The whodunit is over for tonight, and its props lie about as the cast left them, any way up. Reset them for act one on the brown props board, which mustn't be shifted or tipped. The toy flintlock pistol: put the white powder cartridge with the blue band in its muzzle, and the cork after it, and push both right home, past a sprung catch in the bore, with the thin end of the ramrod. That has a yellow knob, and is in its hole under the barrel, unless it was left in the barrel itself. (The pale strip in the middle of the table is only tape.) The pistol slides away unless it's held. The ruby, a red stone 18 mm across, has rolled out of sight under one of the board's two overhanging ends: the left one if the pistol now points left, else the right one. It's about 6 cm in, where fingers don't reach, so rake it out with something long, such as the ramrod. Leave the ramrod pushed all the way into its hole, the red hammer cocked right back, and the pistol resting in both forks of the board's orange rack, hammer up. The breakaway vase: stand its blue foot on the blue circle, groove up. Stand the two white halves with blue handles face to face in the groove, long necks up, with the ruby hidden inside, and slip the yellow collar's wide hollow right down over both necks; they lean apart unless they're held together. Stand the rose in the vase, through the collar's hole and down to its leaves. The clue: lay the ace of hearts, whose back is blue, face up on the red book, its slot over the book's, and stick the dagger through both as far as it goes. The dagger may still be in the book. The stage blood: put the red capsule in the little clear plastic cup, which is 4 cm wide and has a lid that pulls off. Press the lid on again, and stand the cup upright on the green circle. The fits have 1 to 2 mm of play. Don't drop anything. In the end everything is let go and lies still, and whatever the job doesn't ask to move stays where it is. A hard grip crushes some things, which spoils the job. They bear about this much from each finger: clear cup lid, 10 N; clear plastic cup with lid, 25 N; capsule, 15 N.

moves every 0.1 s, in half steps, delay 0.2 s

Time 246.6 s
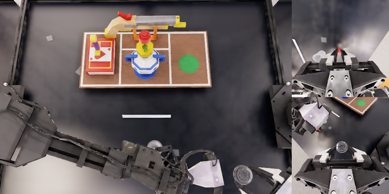C574 R560653243453571553575500566046 L512670240499600501516501401011

L483408574498526493500
L469450586500528497500
L463486584500526497500
L471512553500518497500
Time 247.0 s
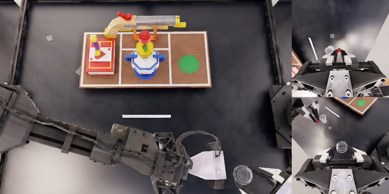C574 R560653243453571553575500566046 L510658249500600500505500400011

L484518525500510497500
L494514505
L497508498
L497504498
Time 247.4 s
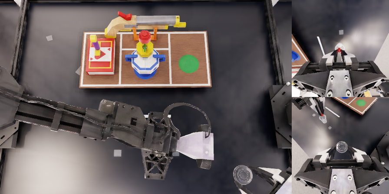C574 R560653243453571553575500566046 L506660259501600499496500400011

L496502495
L496500495
L498498496
L498498496
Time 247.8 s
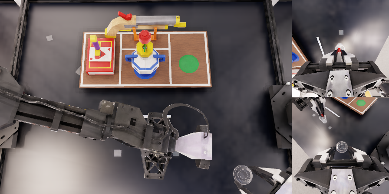C574 R560653243453571553575500566046 L506661259501600499496499400011

L498498496
L498498496
L500496497
L500496497
L500496497
L500496497
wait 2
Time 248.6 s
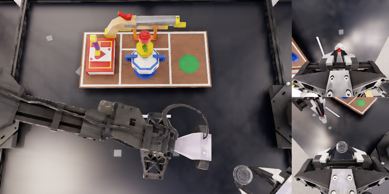C574 R560653243453571553575500566046 L505661259501600499495500400011

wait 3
L500504500
L498508499
L501512498
L501516498
L498520499
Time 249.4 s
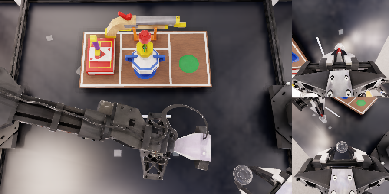C574 R560653243453571553575500566046 L505661258502600499495499400011

L498524499
L497520500
L497518500
L497518500
